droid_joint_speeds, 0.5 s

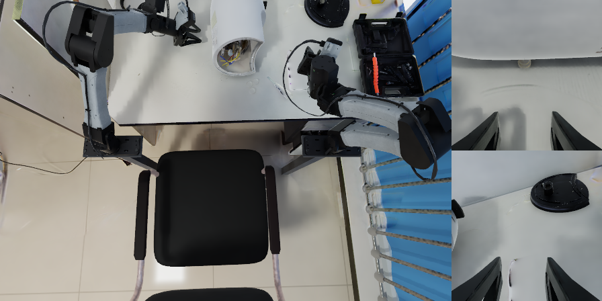R joints 35 62 14 25 38 27, 301 -313 134, 95 -8 -31, -15 -97 -21, 41. L joints -21 130 84 -7 51 46, 433 96 48, 8 -86 -50, -100 -9 -1, 44. Camera -209 -15 879, 22 0 -98, 0 -100 0

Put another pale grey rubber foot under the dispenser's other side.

[-1.26, -0.10, 0.17, -0.80, -1.20, -0.99, 0.57, 0.00, 0.00, 0.00, 0.00, 0.00, 0.00, 0.54]
